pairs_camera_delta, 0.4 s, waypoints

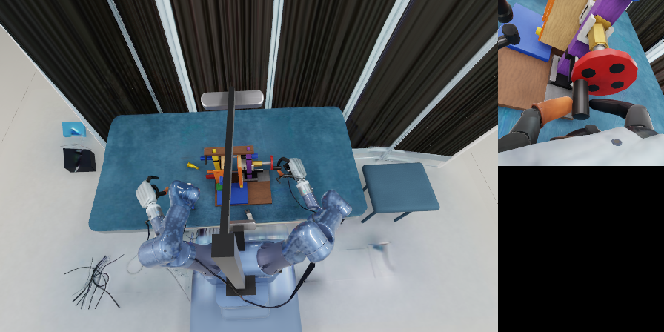R 142 9 1283, -87 2 49, -4 -100 -3, 17, tips 4 103 106, -8 119 133, -13 79 74, -29 85 66, -47 88 59. L -390 81 1183, 50 -39 77, -71 -69 11, 53, tips 0 94 123, 14 142 136, 23 76 91, 36 82 75, 55 87 71. Camera 1265, -1 -48 -88

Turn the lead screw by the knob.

R: position x=-3 y=+2 z=-11 rotation rx=+0.0 ry=-0.5 rz=-0.4 grip=-17 thumb thumb_x=+0 thumb_y=+0 thumb_z=+0 index index_x=+0 index_y=+0 index_z=+0 ring ring_x=+0 ring_y=+0 ring_z=+0 little little_x=+0 little_y=+0 little_z=+0 | L: position x=+0 y=+0 z=+0 rotation rx=+0.0 ry=+0.1 rz=+0.0 grip=+4 thumb thumb_x=+0 thumb_y=+1 thumb_z=-1 index index_x=+0 index_y=+0 index_z=+0 ring ring_x=+0 ring_y=+0 ring_z=+0
